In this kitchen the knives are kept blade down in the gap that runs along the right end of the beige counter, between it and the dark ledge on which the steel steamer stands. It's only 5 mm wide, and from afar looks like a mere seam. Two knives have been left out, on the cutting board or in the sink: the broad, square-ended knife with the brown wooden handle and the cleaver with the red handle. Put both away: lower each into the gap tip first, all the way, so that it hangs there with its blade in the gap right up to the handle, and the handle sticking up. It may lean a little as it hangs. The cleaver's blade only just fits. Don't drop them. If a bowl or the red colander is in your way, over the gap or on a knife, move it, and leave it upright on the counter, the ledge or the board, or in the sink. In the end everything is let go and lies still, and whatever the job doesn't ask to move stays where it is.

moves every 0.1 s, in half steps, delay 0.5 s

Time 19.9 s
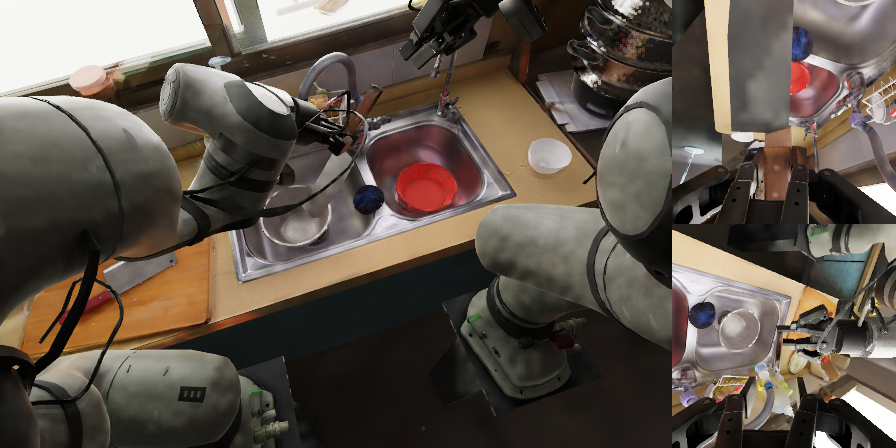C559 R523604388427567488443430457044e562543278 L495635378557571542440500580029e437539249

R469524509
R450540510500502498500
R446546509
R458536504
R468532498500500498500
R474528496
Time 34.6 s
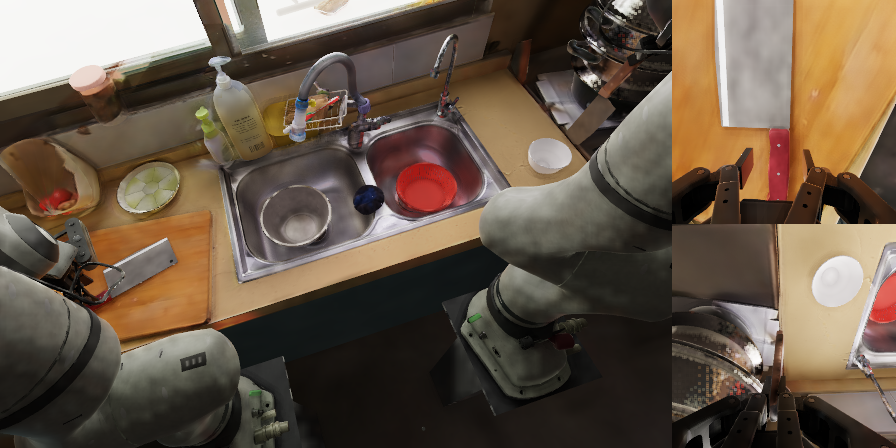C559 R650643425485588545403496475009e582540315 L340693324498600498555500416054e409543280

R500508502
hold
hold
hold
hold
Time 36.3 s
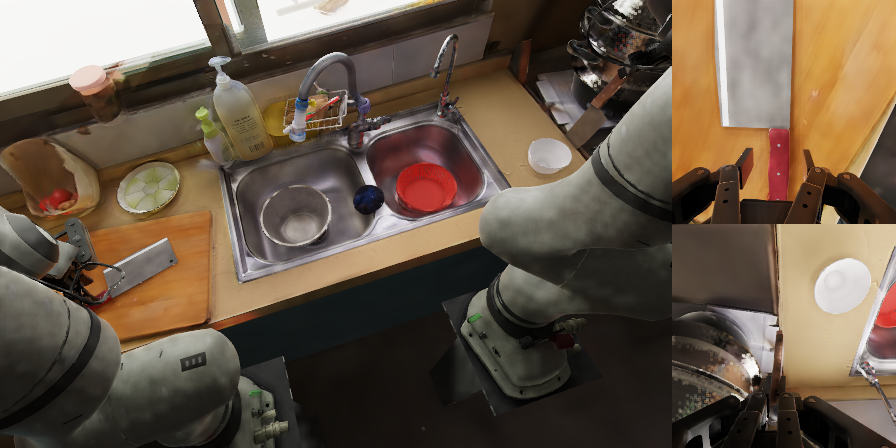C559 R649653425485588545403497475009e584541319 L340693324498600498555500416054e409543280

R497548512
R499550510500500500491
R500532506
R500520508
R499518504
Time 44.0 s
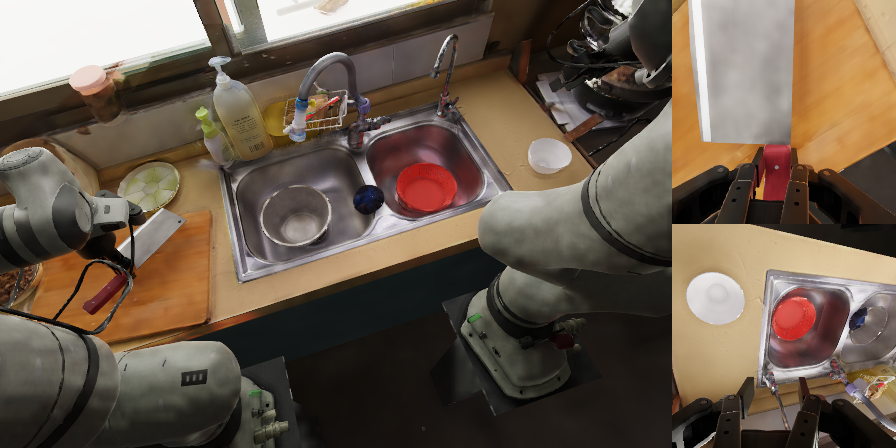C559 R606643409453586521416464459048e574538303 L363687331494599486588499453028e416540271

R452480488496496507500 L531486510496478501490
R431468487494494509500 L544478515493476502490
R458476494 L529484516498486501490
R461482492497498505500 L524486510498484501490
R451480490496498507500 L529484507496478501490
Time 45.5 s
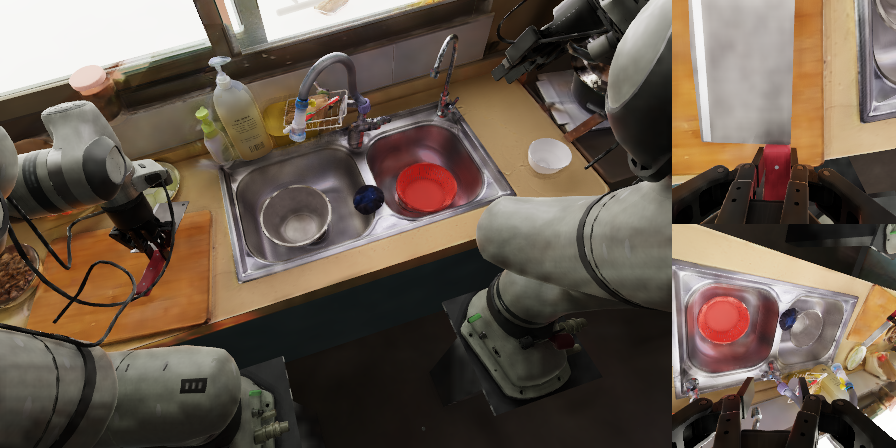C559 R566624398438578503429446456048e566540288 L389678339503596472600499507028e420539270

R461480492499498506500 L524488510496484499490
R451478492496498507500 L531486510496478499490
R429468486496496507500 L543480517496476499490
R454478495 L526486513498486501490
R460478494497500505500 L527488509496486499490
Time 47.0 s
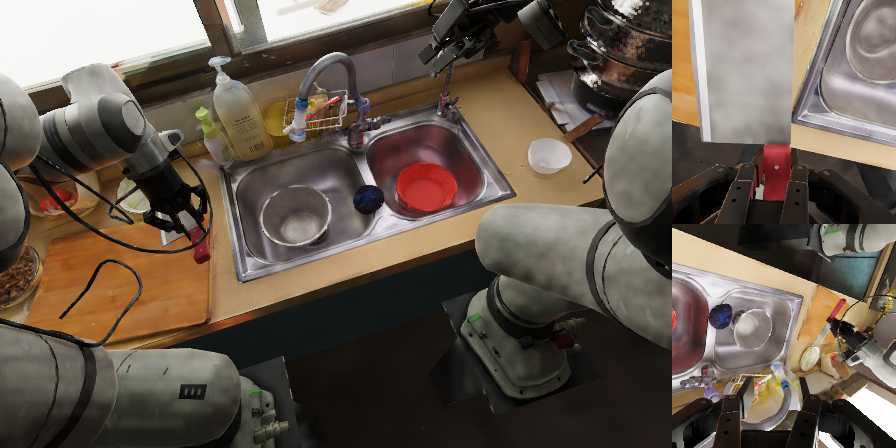C559 R528607389428568489441431458048e563543278 L412669346522592468583500556028e422539272

L541480517497478497490
L549478517495468495490
L542480515497478495490
L544478515499480496490
L551476519497470495490
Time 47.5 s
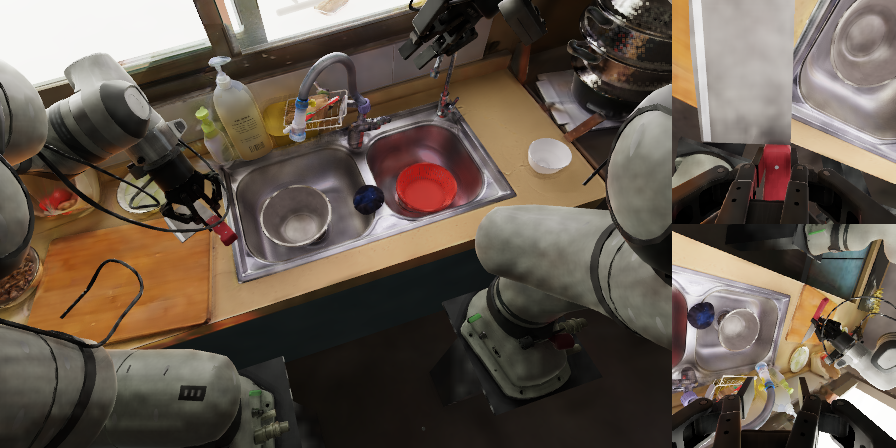C559 R523604388426566488443429459048e563543277 L423664350531590470570500571028e423539272

L546478516497476495490
L547480516499478498490
L552478521498468493490
L543480517500476494490
L544480513499478496490
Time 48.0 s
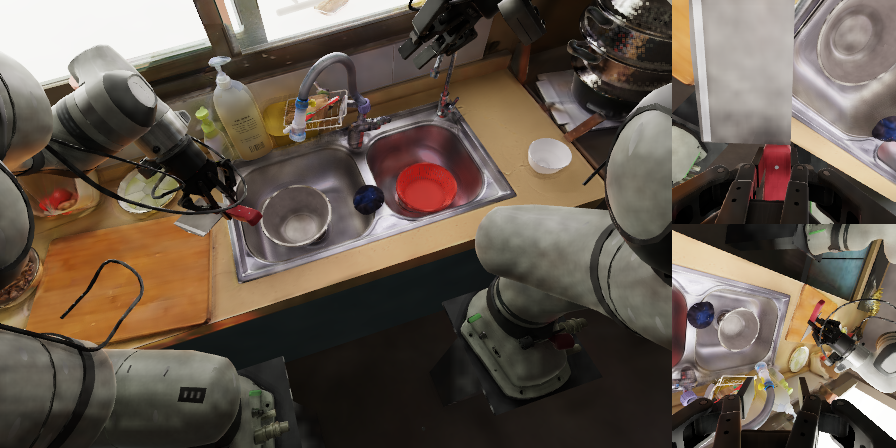C559 R523604388426566488443429459048e563543277 L433660354541588474553500585028e424539271

L550478521499470496490
L547480516501476496490
L548482514501476496490
L548480521500468494490
L545480518501476494490
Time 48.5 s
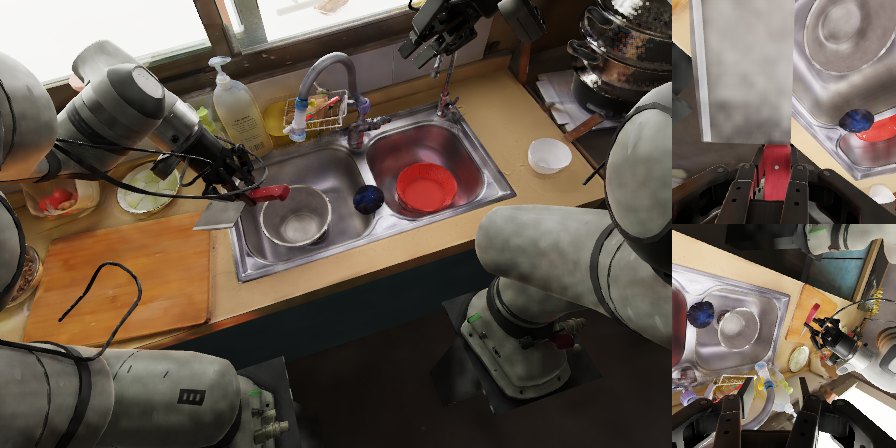C559 R523604388426566488443429458048e563543277 L446655359551584483531501595028e425538267

L548480514501476496490
L548478521500468494490
L545482518501478494490
L548482512501478494490
L547476524502468492490
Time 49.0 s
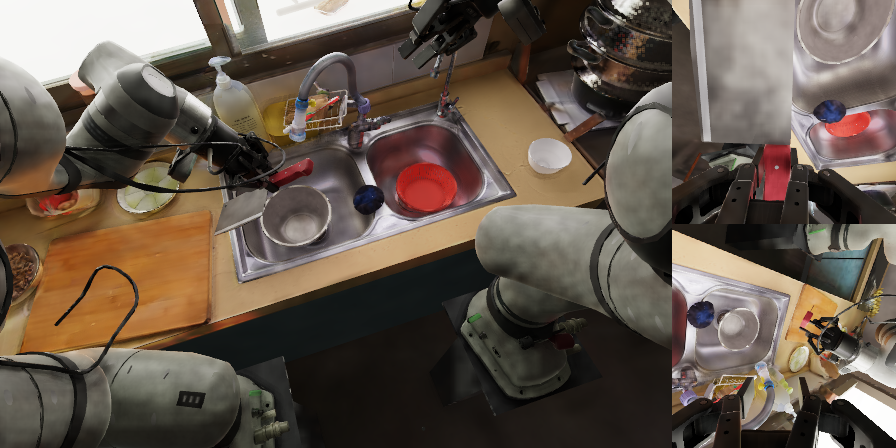C559 R523604388426566488443429458048e563543277 L460650363558581496507500600028e426538262

L543480517503476495490
L548482512503476497490
L546478522501468494490
L545478518505476495490
L545482509503478497490
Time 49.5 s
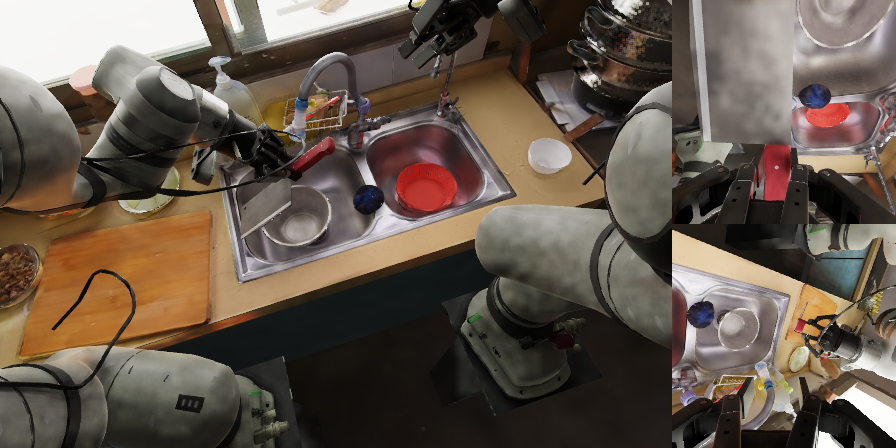C559 R523604388426566488443429458048e563543277 L471645369562578510483501599028e426538257

L532482519501474494490
L543478519505476495490
L529486507502486499490
L513490507502488499490
L514488510502488499490
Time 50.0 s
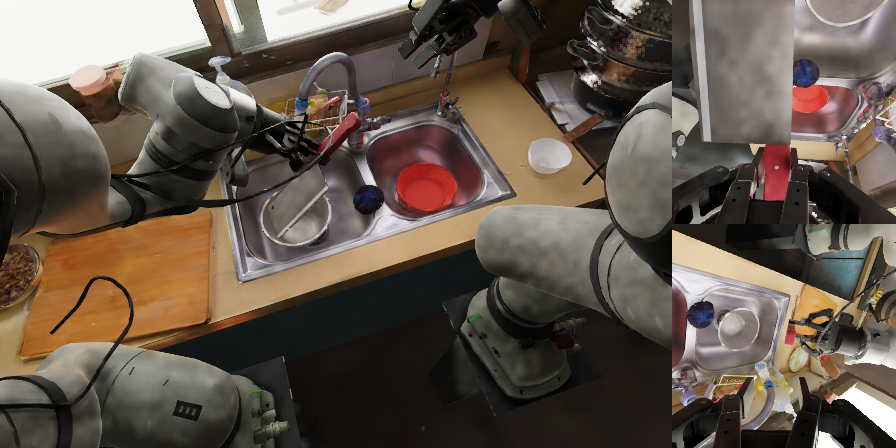C559 R523604388426566488443429458048e563543277 L482641372562575524462501593028e428538253

L522486510504486499490
L521490507502488499490
L512490509502490499490
L510492509502492499490
L513492507502492499490
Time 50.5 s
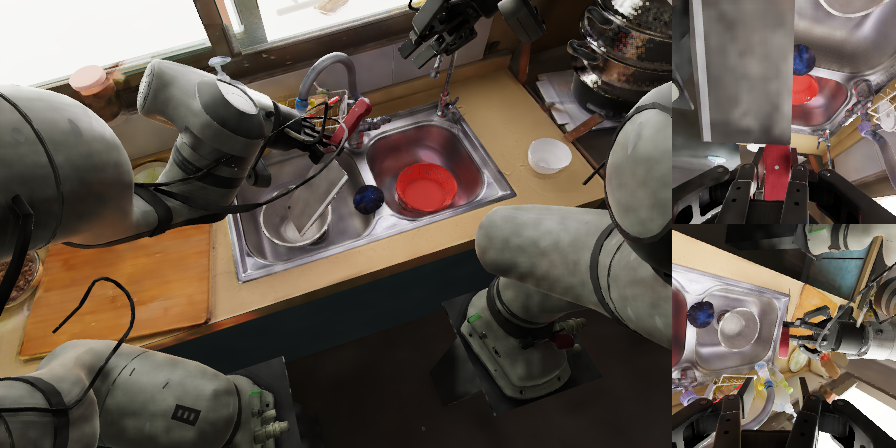C559 R523604388426566488443429458048e563543277 L489638375560573533450501587028e428539252

L513492507502492499490
L508492508500494500490
L505494505
L501496504
L498498501
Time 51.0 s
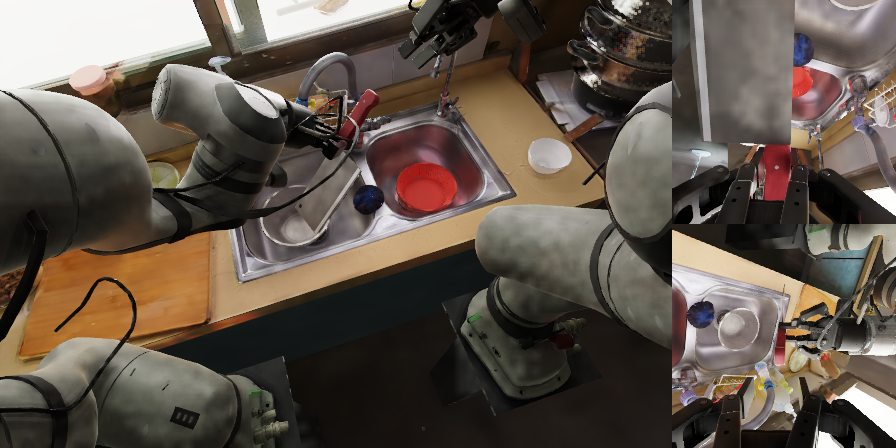C559 R523604388426566488443429458048e563543277 L494637377558571540443501582028e429539252

L498496501
L498496501
L497496503
L500496502
hold
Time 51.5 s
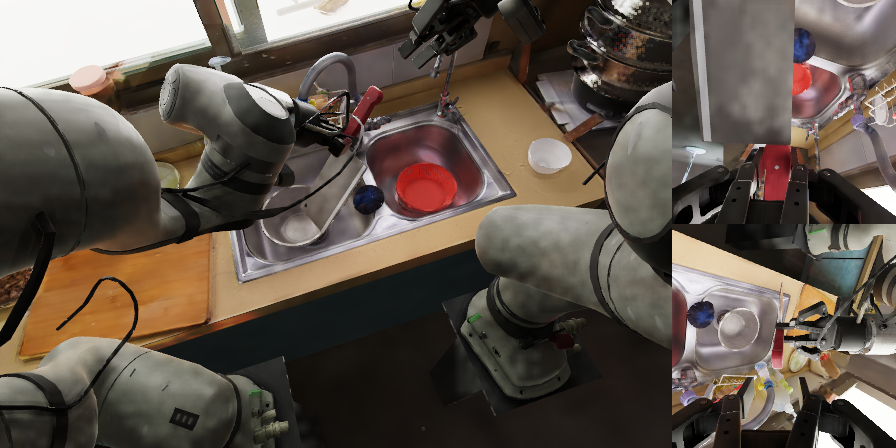C559 R523604388426566488443429458048e563543277 L495636378557571541441501580028e430539252

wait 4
R485512502
R469524507
R451542506
R447548505
R460536502
R468530496
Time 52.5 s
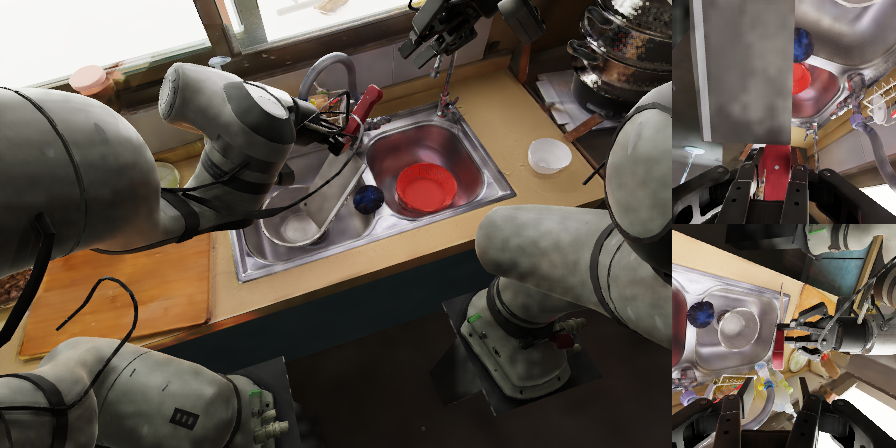C559 R522604389426566488443429458048e563543278 L495636378557571542441501580028e430539252

R474524489
R472528487
R484518492
R489512493
R490512491
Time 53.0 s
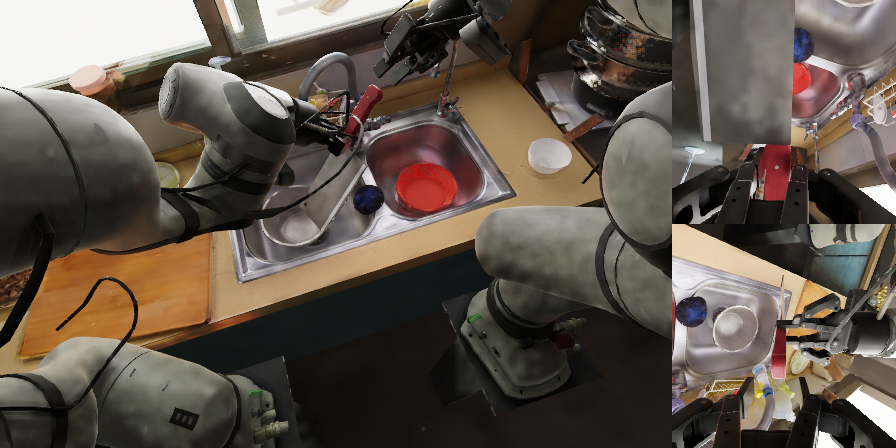C559 R512614390426566488443429459048e563542279 L495636378557571542441501580028e430539252

R488514489
R490512491
R492508492
R490510491
R490510491
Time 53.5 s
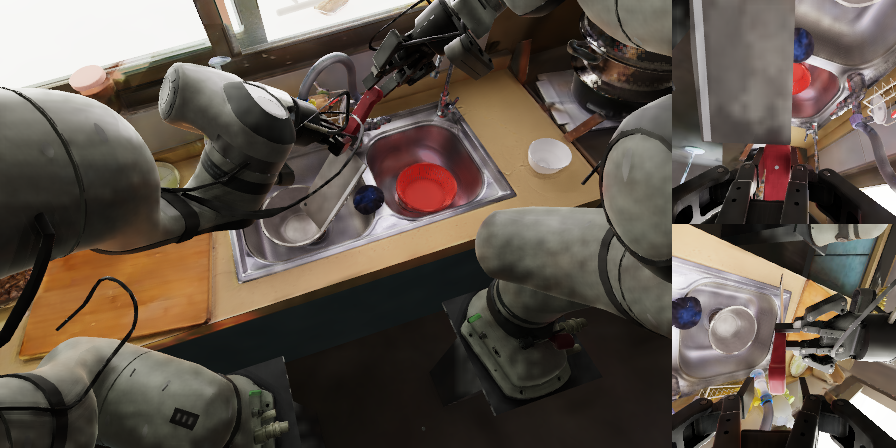C559 R507618388426566488443429459048e563542279 L495636378557571542441501580028e430539252

R495506495
R499502498500500502460
R500500498500500502460
R500500498500500502460
R500500498500500500463
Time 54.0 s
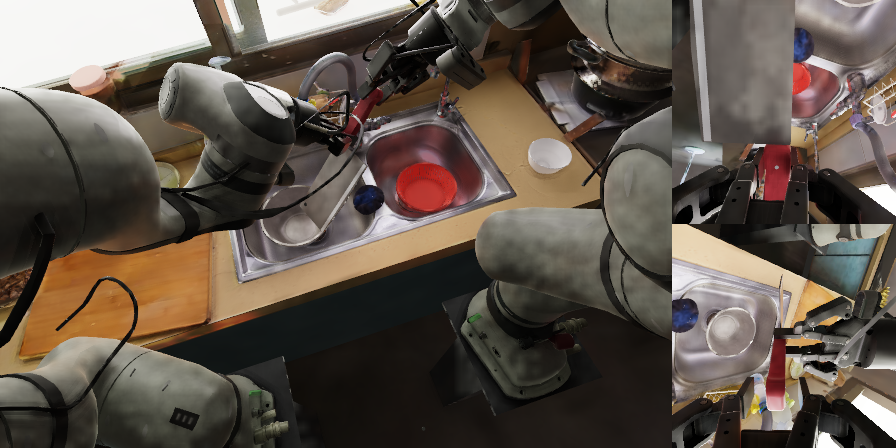C559 R505621386426566488443429459048e563543278 L495636378557571542441501580028e430539252

R500500498500500500472
R500500498500500500481
R500500498500500500482
R500500498500500500482
hold
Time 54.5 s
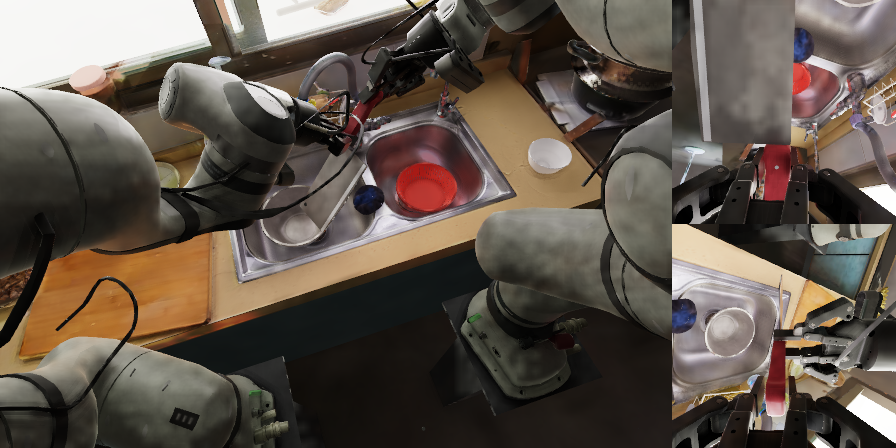C559 R504622386426566488444428459018e563543278 L495636378557571542440501580028e430539252

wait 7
L500500500500500498526
L500500500500500498527
L500500502502500500526
R499496504 L500504498500500502518
R499494504 L500504498500500500509
R499498504
hold
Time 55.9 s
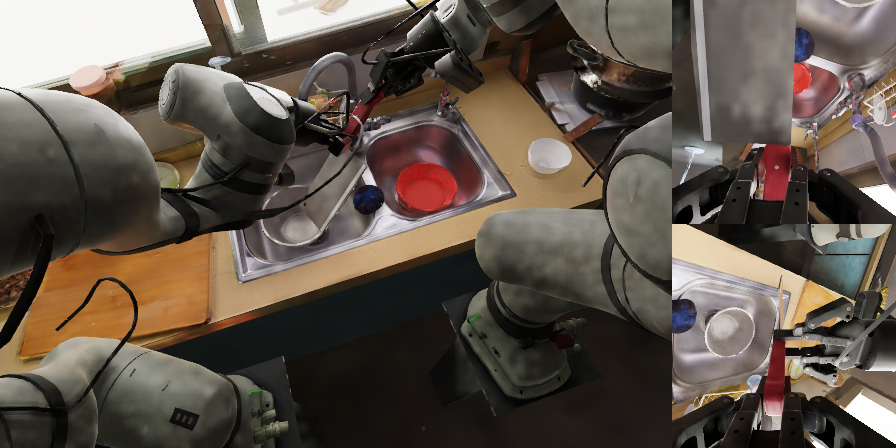C559 R504622385426566487444429459018e563543278 L495635378557570542440501580036e430539252

hold
hold
hold
hold
hold
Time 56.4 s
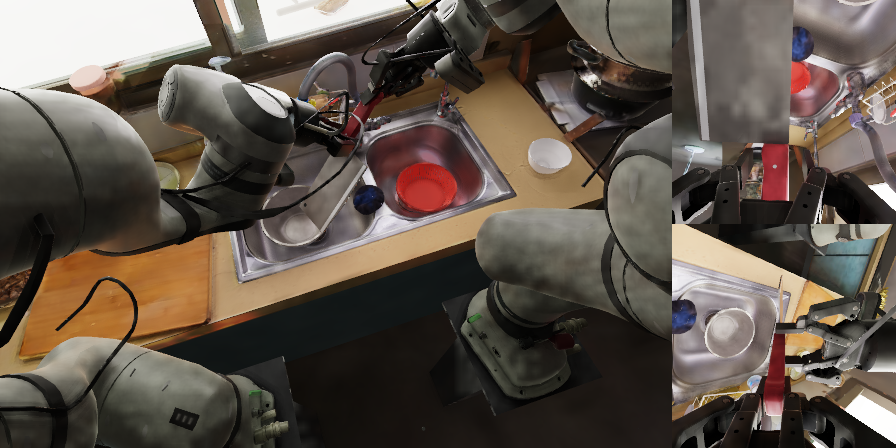C559 R504622385426566488444428459018e563543277 L495635378557570542440500580054e430539251

L483478487
L465458475
L464456470
R516500500502502499490 L465462468
R535498501503502495490 L466462473
R542498498504502493490 L462454472
R552498497504502493490 L463456468
R566500498506504491490 L466464471
R581500498509504490490 L462458472
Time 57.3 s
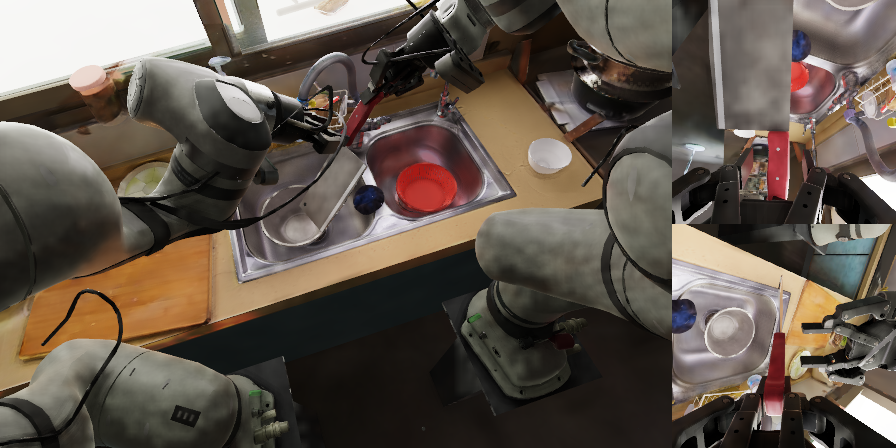C559 R505622386426566488443429459018e563543277 L489628373557570543440500580054e427541240

R549496494506502493490 L473470477
R544498497504502493490 L489492487
R558500500504504491490 L500506498
R582498502507506489490
R551496494506502493490
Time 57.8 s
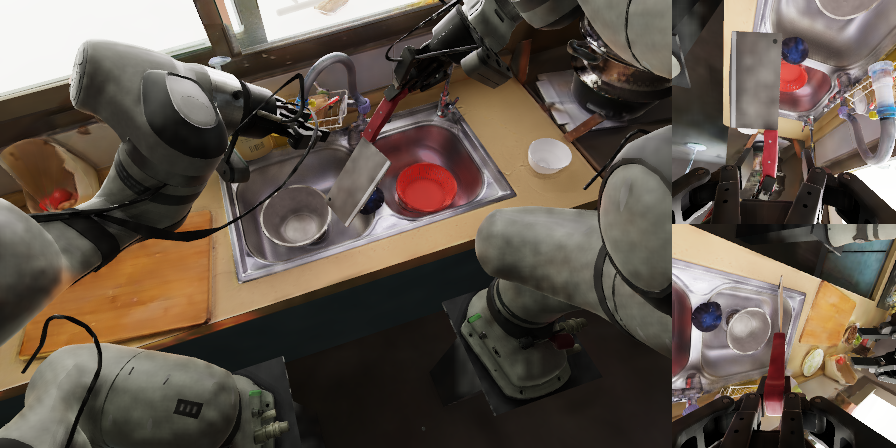C559 R518622387430571494438434457018e562544274 L481618368557570543440500580054e425545228

R547500495504502493490
R558502500506504491490
R580498502509506490490
R550498496506502493490
R545500495504502493490
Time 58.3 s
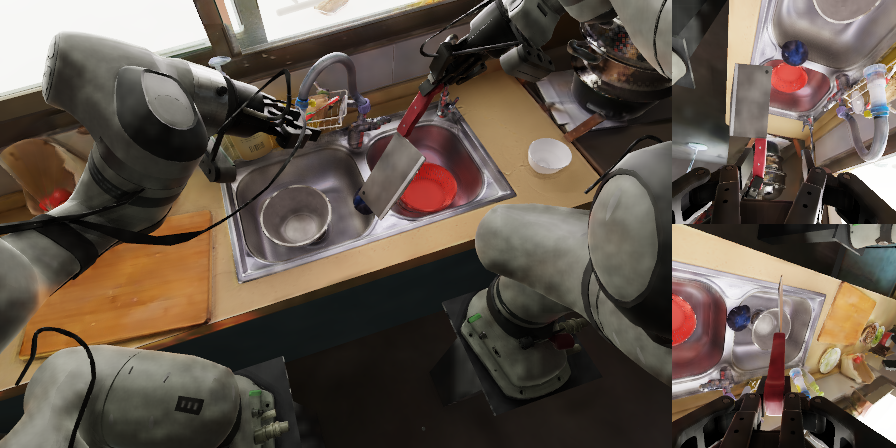C559 R533621387435576500432441456018e560546270 L479615366557570542440500580054e426547223

R558500500504504491490
R581498500507506489490
R550496496504502493490
R544498497504502493490
R556498500506504491490
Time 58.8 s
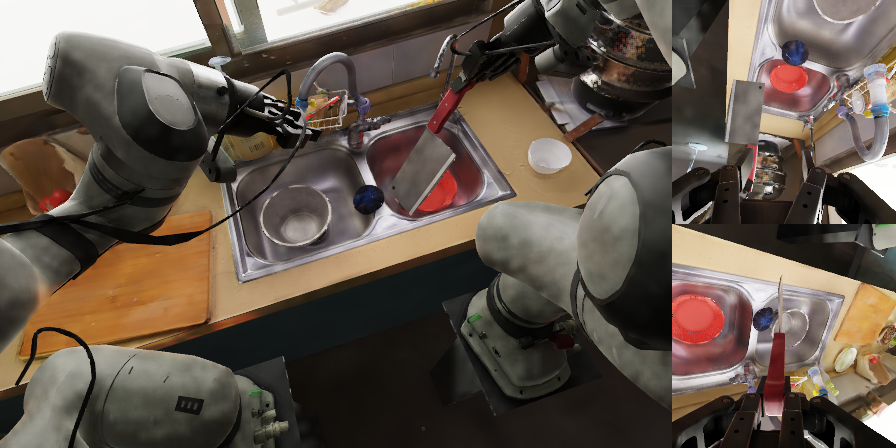C559 R547621388440580506427448455018e558548267 L479615366557570542440500580054e426547223

R580498502509506490490
R550498496506502493490
R546498499504502493490
R557498502504504491490
R580498502507506489490 Le511500499
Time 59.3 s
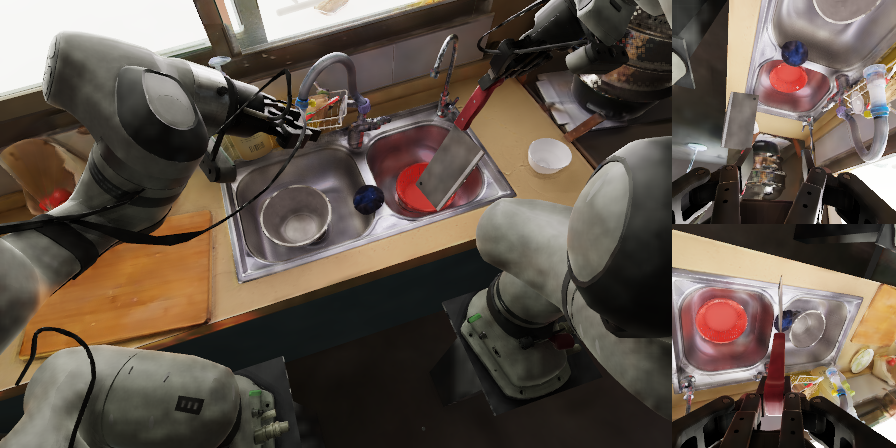C559 R563621389447584514421457456018e557548267 L479615366557570542440500580054e426547223

R549500500504502493490 Le511500499
R545502501504502493490
R557500502506504491490
R582498502509506490490
R551500501504504493490
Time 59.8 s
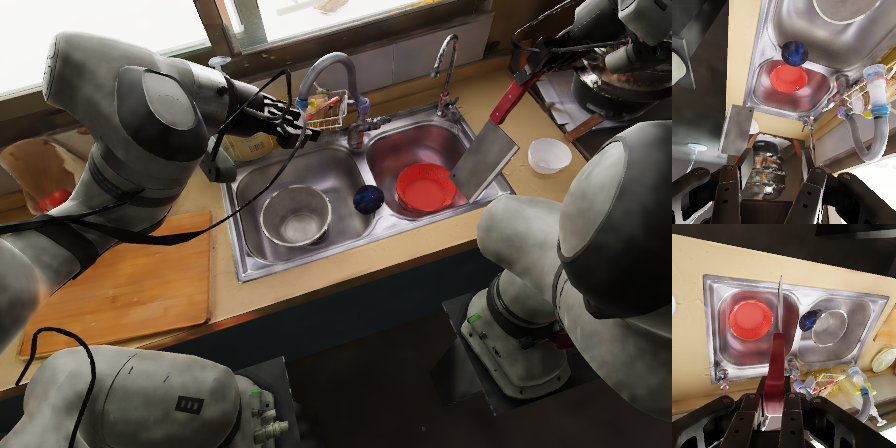C559 R580620389454586521416465457018e556548268 L479615366557571542440500580054e426548223

R545500503502504492490
R555498504504504491490
R580496502507506489490
R552500499504502493490
R547500502504502493490
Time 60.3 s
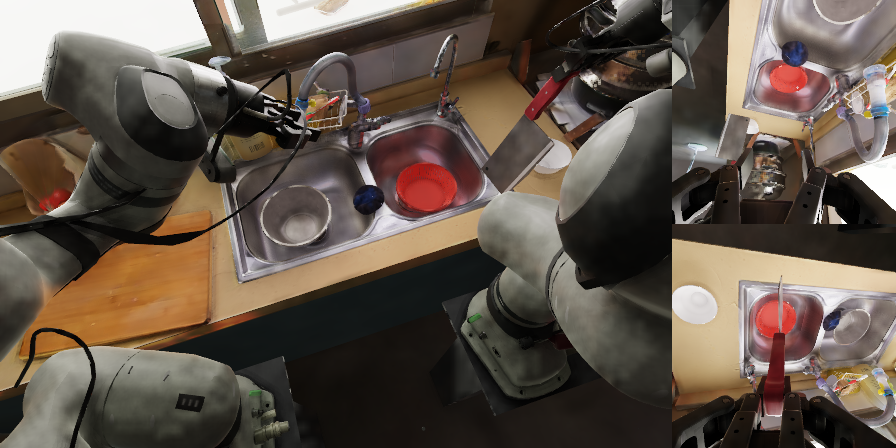C559 R594620390460588527413473459018e555547270 L479615366557570542440500580054e427548222

R557498504506504491490
R580498504507506489490
R549502500504504493490
R547502504504504493490
R557502504506504491490
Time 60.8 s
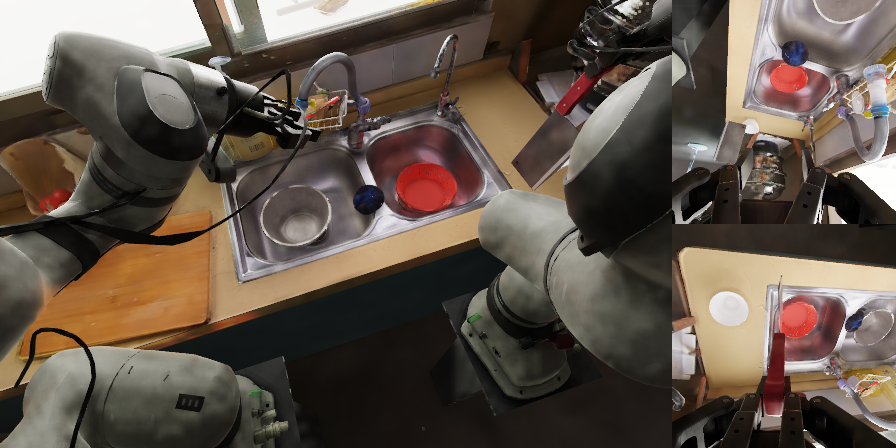C559 R607619391467589532410481462018e557546273 L479615366557570542440500580054e427548222

R579504506507506489490
R550504505503504495490
R543508511501502494490
R552514513504502493490
R574524517504504491490
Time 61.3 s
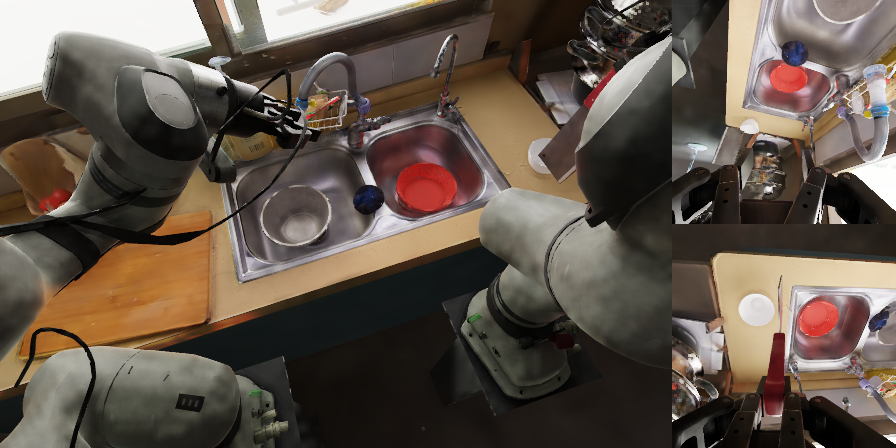C559 R623619392476589539407490466018e559544276 L479615366557570542440500580054e427548222

R548518512
R534518519502500499490
R539524524503502497490
R555540526 Le511500499
R538532522503500497490 Le511500499
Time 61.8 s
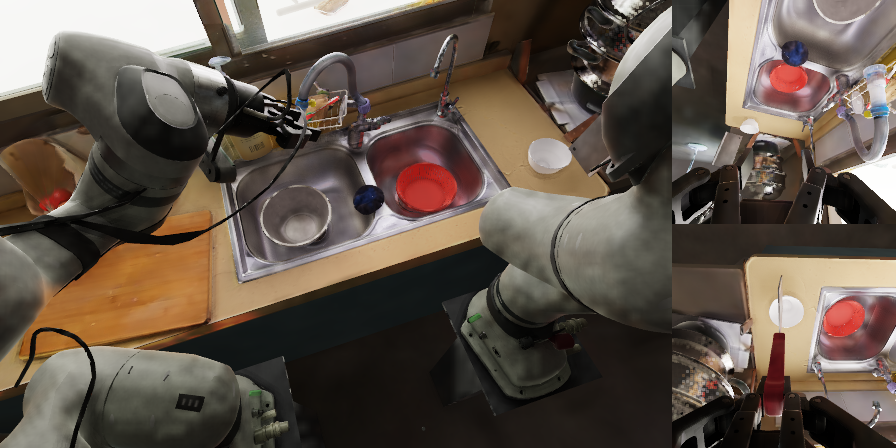C559 R638623394483589542405496469018e564541283 L479615366557570542440500580054e427548222

R522518520
R517516515
R519526515
R518522519
R513512514
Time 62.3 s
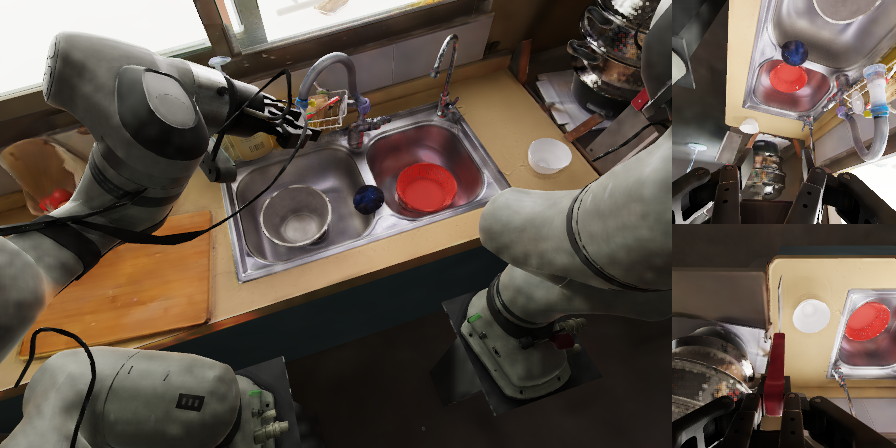C559 R649631399485589544404498471018e571539292 L479615366557570542440500580054e427548222

R508506508
R508510508
R508510510
R510510509
R509508506
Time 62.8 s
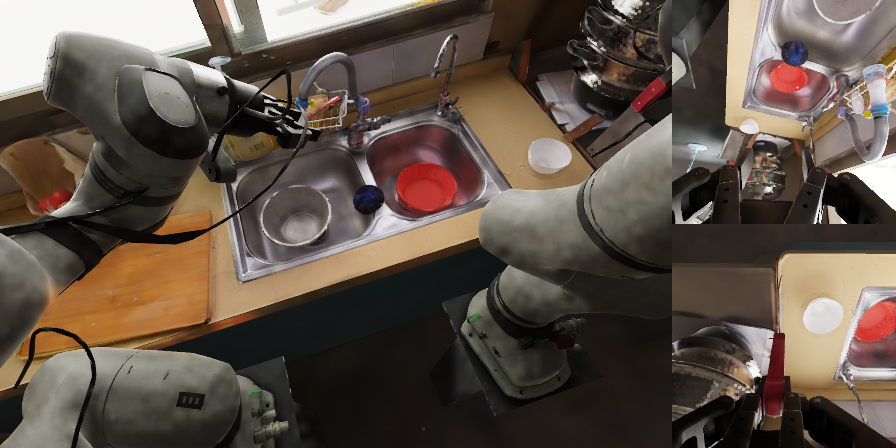C559 R653635402485588544404499471018e576538298 L479615366557570542440500580054e428548222

R505504505
R501500504
hold
hold
hold
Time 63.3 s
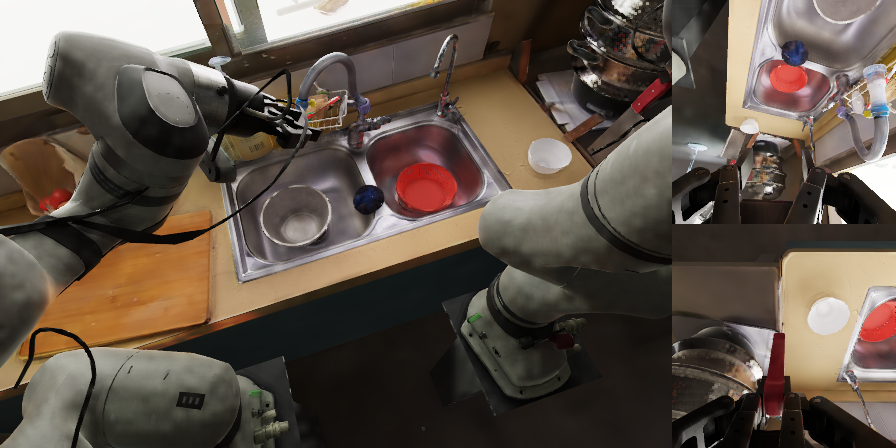C559 R655638404485588545404499471018e578538301 L479615366557570542440500580054e428548222

hold
hold
hold
hold
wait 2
R500506500498502500490
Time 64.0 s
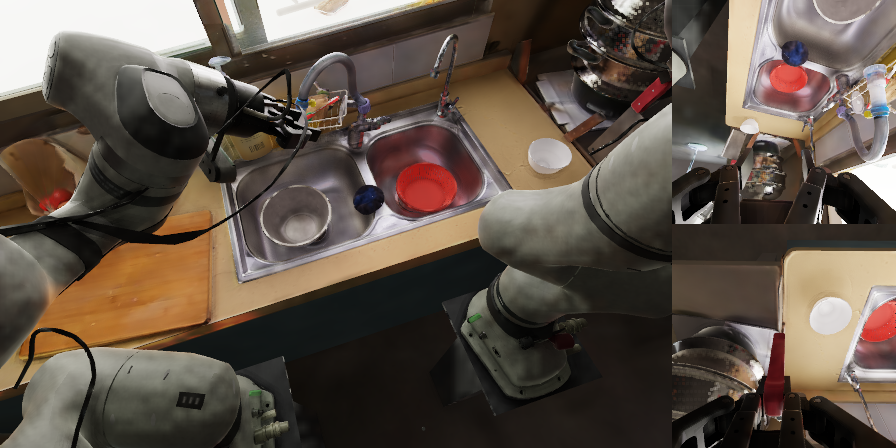C559 R655638405485588545405499470018e579538302 L479615366557570542440500580054e428548222

R500512502499504498490
R500512502
R500512502
R500510500
R502512500
R501516502
R501514502
R500500500
R500500500
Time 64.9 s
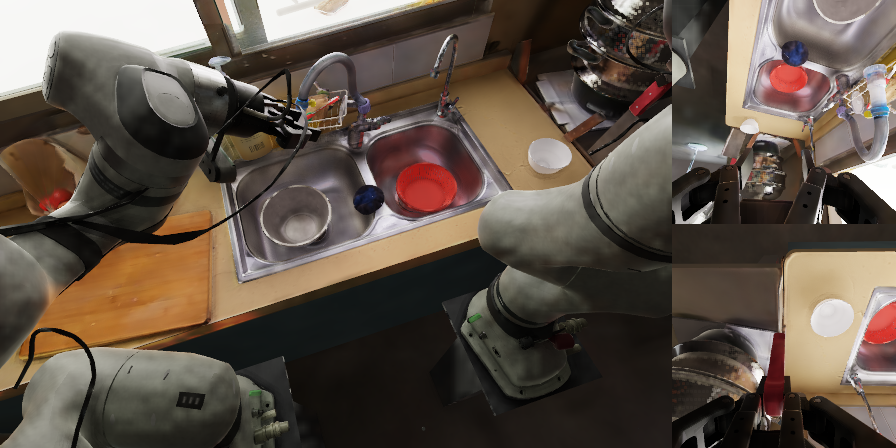C559 R655640405487589544404500472018e579538302 L479615366557570542440500580054e428548222

hold
hold
hold
R498500500
R496504499
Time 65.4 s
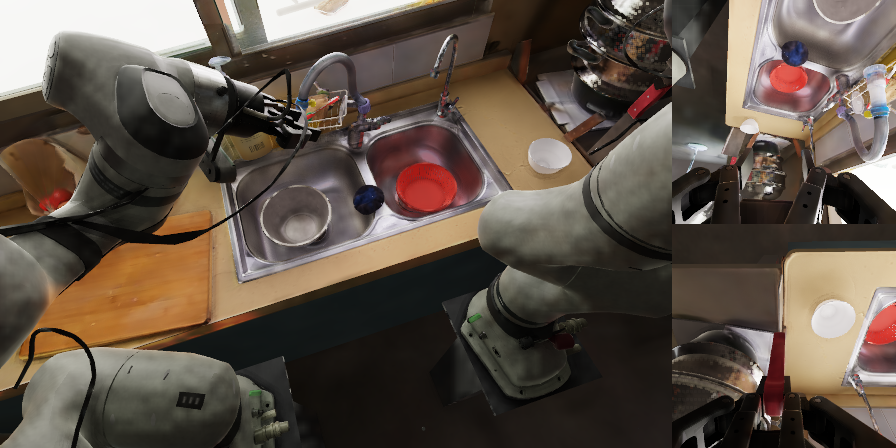C559 R655642405487589545404500472018e579538303 L479615366557570542440500580054e428548222

R494506499
R492508498
R492508498
R491508496
R491506496
R491506496
R494504499
R496502499
hold
R498506500
R498508500
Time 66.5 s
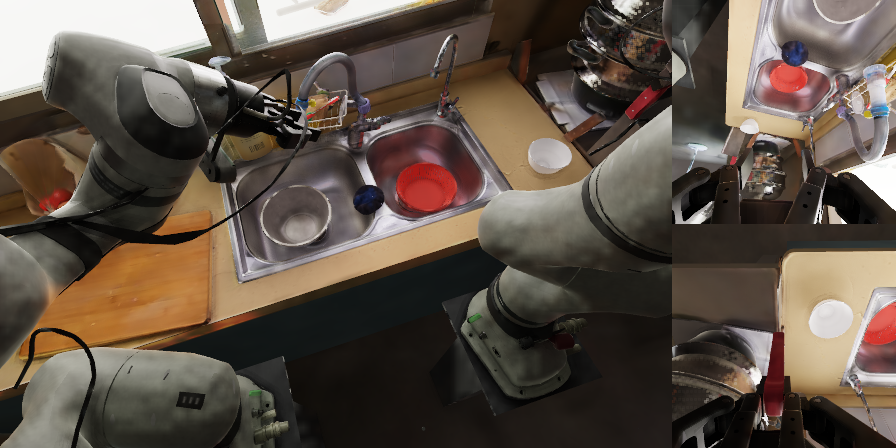C559 R653643404487589544404500472018e578538302 L479615366557570542440500580054e428548222

R500510500
R500500500
R500500500
hold
hold
hold
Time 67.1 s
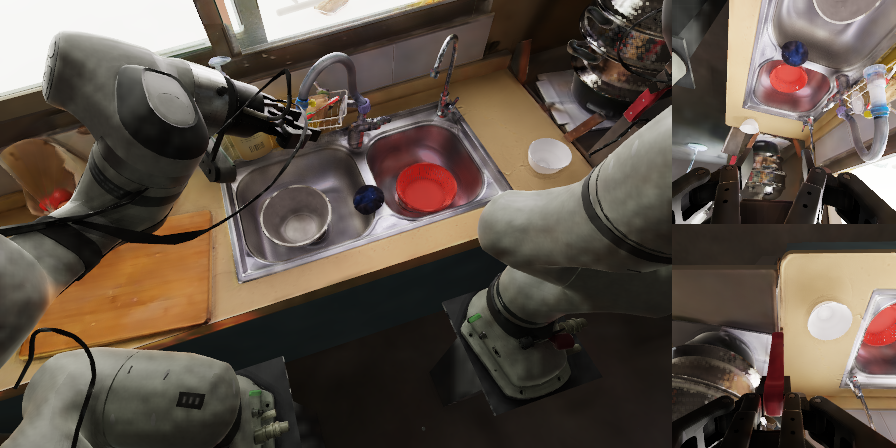C559 R653643404487589544404500472018e578538302 L479615366557570542440500580054e428548222

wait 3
R505504503
R509508506
R511514507
R509516506
R507516506
R505516505
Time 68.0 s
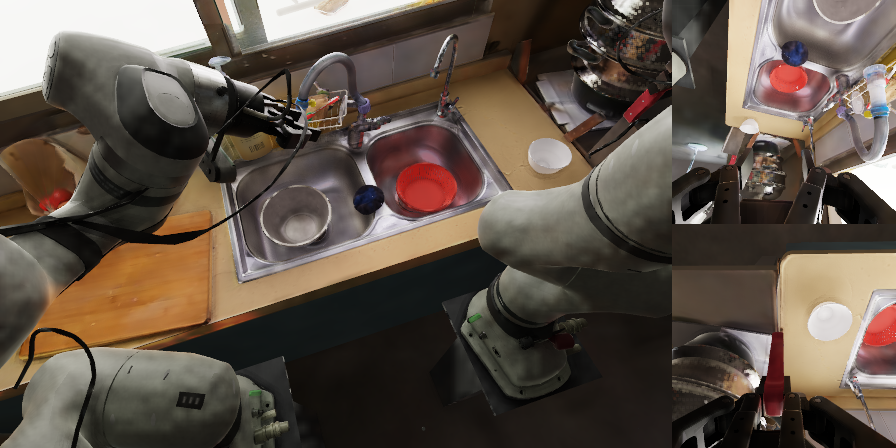C559 R653644404487589544404500472018e578538302 L479615366557570542440500580054e428548222

R503516505
R503516503
R503516503
R503518503
R503518505
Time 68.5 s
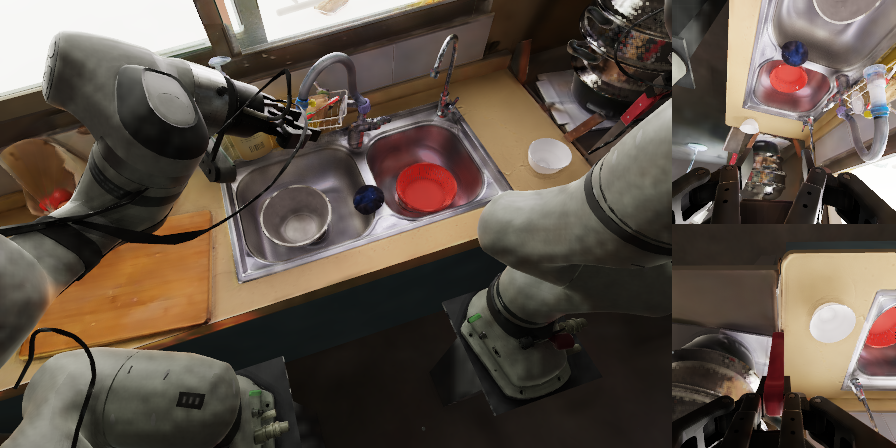C559 R654648405487589544404499472018e580539305 L479615366557570542440500580054e428548222

R503516505
R503510503
R503510503
R503512503
R503512503
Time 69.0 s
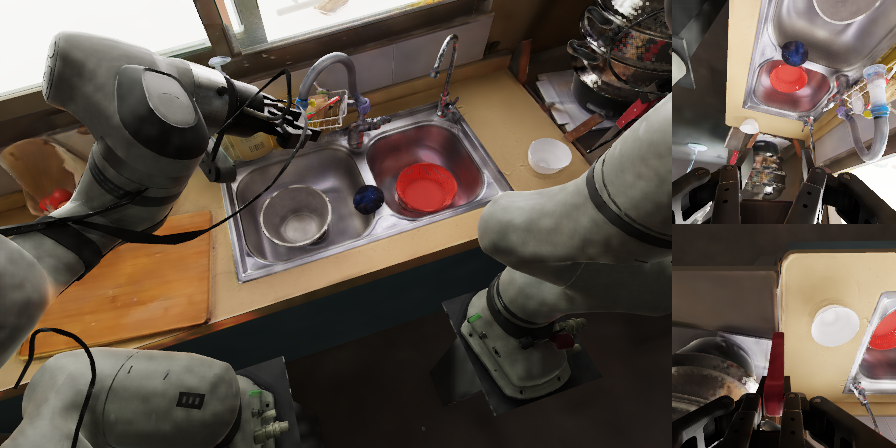C559 R654652405487589544404500472018e581539307 L479615366557570542440500580054e428548222

R502506500
R502500500
hold
hold
R501524502
